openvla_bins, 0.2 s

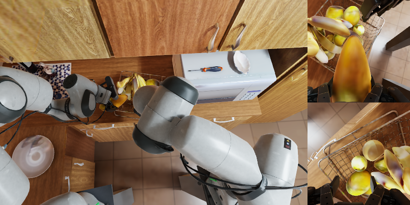R -15 10 1206, -8 1 100, -78 -62 -5, 66. L -221 1 1131, 32 25 91, 37 86 -36, 66. Camera 1306, 0 -34 -94

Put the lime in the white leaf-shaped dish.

127 128 137 129 128 126 189 128 128 128 128 128 128 187
